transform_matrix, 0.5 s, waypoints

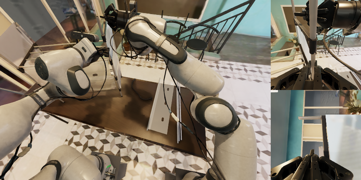R 686 307 668, 32 95 4, 3 3 -100, 0. L 565 282 547, 89 -19 -42, -22 -98 0, 14. Camera 68 6 912, 54 15 -83, 16 -98 -7
right matrix: 0.948 0.031 0.316 0.686 -0.317 0.033 0.948 0.307 0.019 -0.999 0.041 0.668; gripper: 0.000
left matrix: 0.407 -0.215 0.888 0.565 -0.092 -0.977 -0.195 0.282 0.909 -0.002 -0.418 0.547; gripper: 0.014

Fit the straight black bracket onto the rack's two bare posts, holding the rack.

right matrix: 0.948 0.031 0.317 0.692 -0.318 0.039 0.947 0.314 0.017 -0.999 0.047 0.635
left matrix: 0.406 -0.216 0.888 0.565 -0.093 -0.976 -0.194 0.282 0.909 -0.004 -0.417 0.547; gripper: 0.000
